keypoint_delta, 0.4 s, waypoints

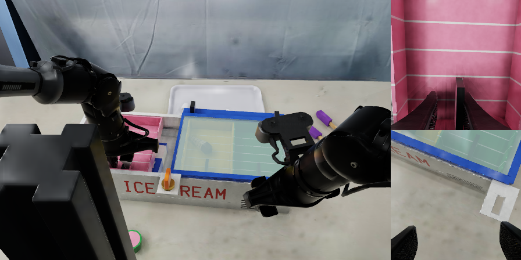R 136 441 340, -14 91 40, 95 0 32, 74. L -150 519 481, 2 99 15, 100 -1 -10, 22. Camera 592, 0 66 75, 100 0 0

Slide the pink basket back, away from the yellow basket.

R500500501497501497505500502 L459495503498500505506500503
